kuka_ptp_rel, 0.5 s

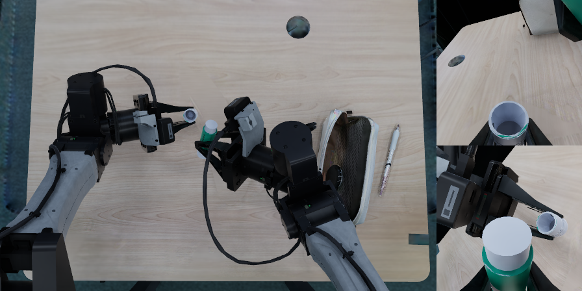R joints 21 99 54 10 -40 14, 377 29 136, 36 82 -44, 62 -56 -55, 24. L joints -1 122 68 2 68 67, 434 68 75, 22 -93 -30, -95 -13 -27, 24. Camera 300 3 860, 10 1 -100, 0 -100 -1

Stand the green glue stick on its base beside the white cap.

R: PTP_REL {A1 8.19, A2 3.31, A3 -9.39, A4 21.69, A5 14.43, A6 -9.17}
R: GRIP(0.0)
L: PTP_REL {A1 5.60, A2 2.73, A3 7.95, A4 -37.93, A5 -3.14, A6 18.67}
L: GRIP(0.0)
